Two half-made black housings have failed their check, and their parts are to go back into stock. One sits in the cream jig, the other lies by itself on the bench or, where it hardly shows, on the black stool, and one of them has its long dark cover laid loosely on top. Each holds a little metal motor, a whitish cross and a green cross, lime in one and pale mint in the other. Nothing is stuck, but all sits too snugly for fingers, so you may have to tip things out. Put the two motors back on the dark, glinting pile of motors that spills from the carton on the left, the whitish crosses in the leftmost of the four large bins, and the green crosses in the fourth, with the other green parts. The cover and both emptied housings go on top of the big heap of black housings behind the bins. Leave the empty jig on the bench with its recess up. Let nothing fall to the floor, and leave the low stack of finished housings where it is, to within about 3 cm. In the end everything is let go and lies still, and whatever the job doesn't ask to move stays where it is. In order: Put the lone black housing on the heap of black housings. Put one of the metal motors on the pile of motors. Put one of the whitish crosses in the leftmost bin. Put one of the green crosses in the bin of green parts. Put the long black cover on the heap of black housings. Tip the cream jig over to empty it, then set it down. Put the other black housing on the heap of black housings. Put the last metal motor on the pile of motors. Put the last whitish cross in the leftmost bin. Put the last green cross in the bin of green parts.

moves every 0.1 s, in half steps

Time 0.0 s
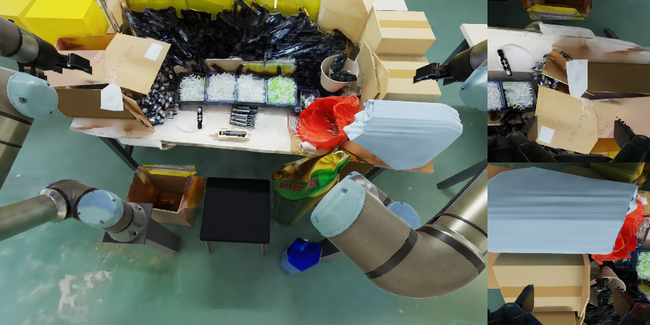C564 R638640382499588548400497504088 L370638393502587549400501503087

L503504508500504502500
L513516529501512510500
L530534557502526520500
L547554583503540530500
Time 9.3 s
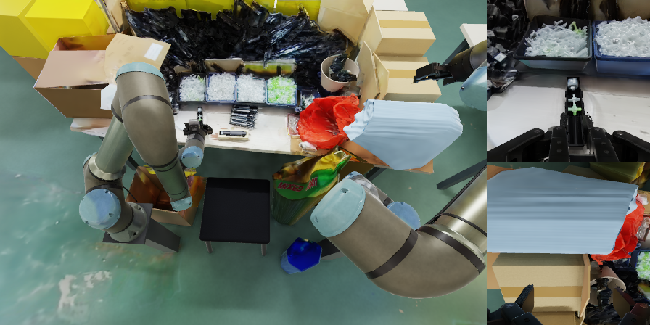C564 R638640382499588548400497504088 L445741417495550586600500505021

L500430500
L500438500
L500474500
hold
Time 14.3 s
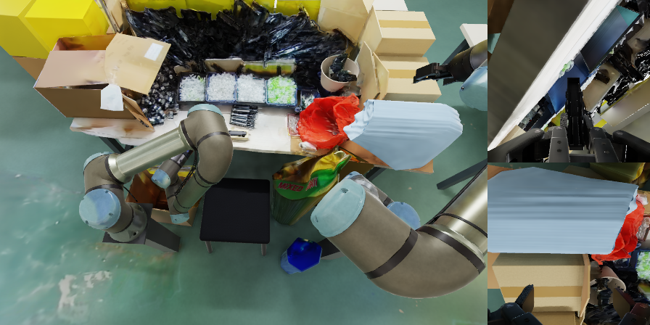C564 R638640382499588548400497504088 L451730408546501589445422530021

hold
L500468498505502506490
L502434498511506511490
L502418500522512518490
L502430500527516523490
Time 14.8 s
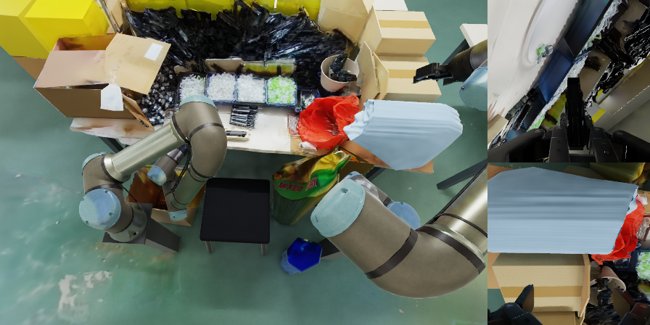C564 R638640382499588548400497504088 L451719407550498586453415525021

L500440500529518527490
L500438498529518527490
L500438500531520525490
L502438498531520525490
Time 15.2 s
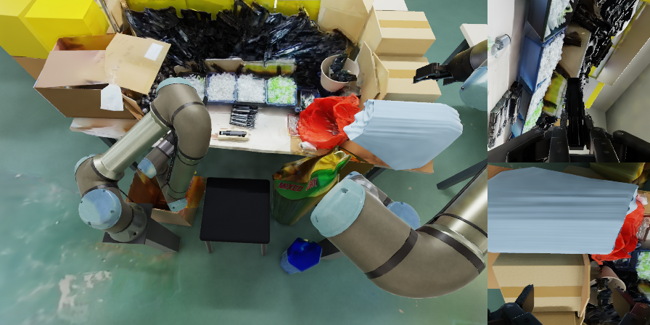C564 R638640382499588548400497504088 L451709407561492579471405513021

L502438500529518525490
L502438498529518527490
L500438500529518527490
L500438498531518527490
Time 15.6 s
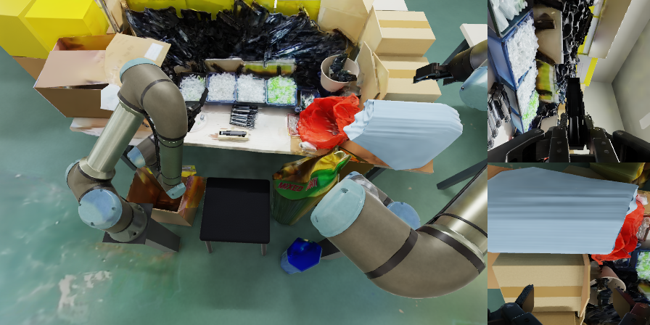C564 R638640382499588548400497504088 L452698407572489569488401497021

L500436498531518525490
L500436498531518525490
L500436500531518525490
L502438500531518525490
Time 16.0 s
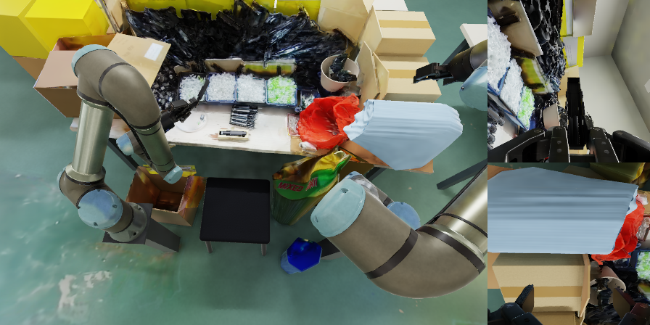C564 R638640382499588548400497504088 L452687407581490558503402479021

L502438500531518525490
L500438498529518525490
L500436498529518527490
L500436498531518527490
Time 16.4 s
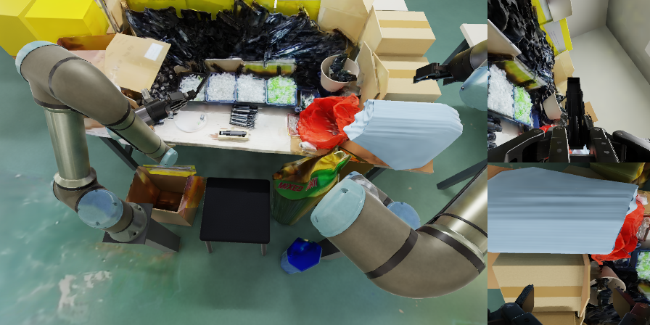C564 R638640382499588548400497504088 L452676406588495547515409460021

L500436500531518525490
L500438500531518525490
L500438498531518525490
L500438498531518527490
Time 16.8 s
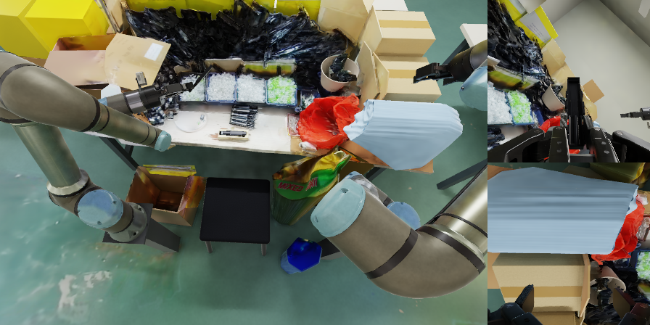C564 R638640382499588548400497504088 L452667406593501537523420444021

L500438498531518525490
L500436500531520525490
L500436498531520525490
L498436498531518527490
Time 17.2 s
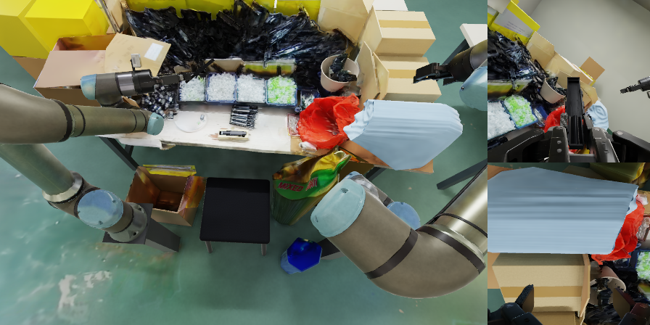C564 R638640382499588548400497504088 L452655406596512525527439426021

L500438498531518527490
L500438500531518527490
L500436500531518525490
L498436498531518525490
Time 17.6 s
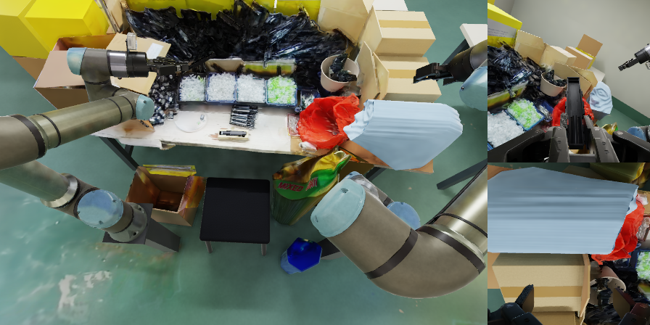C564 R638640382499588548400497504088 L452646406596523519527456414021

L498458498520512516490
L498478498509506507490
hold
hold
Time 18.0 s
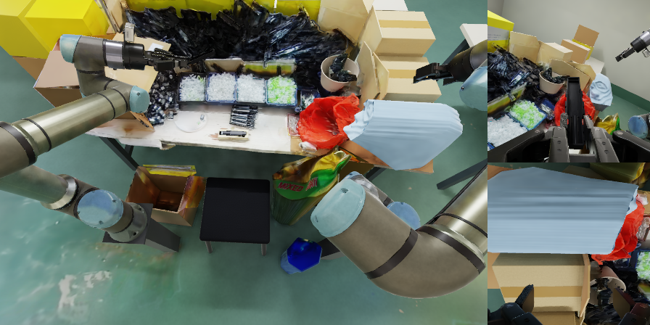C564 R638640382499588548400497504088 L452641405595528516525466410021

hold
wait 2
L503498508
L507500529506500503490
L515504561511500509490
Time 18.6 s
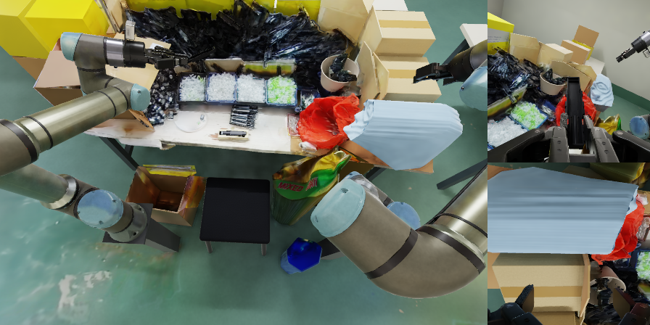C564 R638640382499588548400497504088 L452640407595528516525466409021

L522510594518502514490
L529516622520504518490
L532524643524506521490
L533532657529508523490
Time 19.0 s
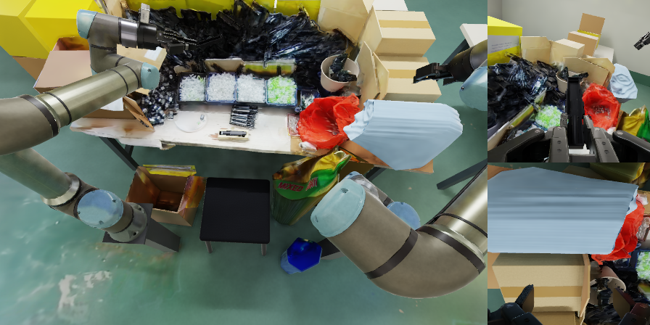C564 R638640382499588548400497504088 L457642427592536518526481405021

L532544668531510527490
L531556672531514529490
L527568672530516531490
L522580667530520531490
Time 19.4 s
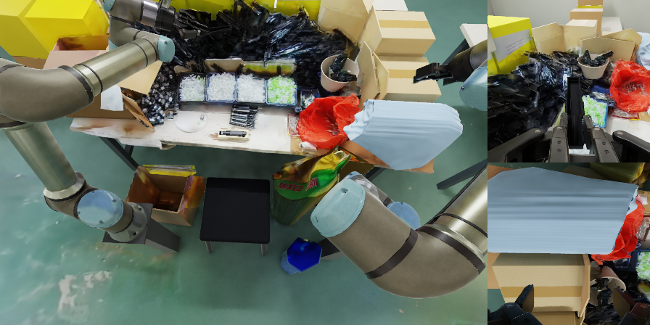C564 R638640382499588548400497504088 L463653462585550519518507402021

L519588657530520531490
L514592643528522531490
L508592626523522528490
L504590608521524526490
